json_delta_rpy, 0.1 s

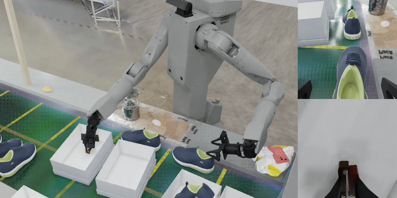R 786 20 19, 28 5 -96, 89 -39 25, 16. L 264 498 141, 47 -82 -32, -87 -50 0, 89. Camera 1258 1398 1351, -45 -69 -56, -84 55 0

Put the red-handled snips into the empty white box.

{"right": {"position": {"x": -0.4, "y": -0.2, "z": -0.9}, "grip": 0.00}, "left": {"grip": 1.00}}
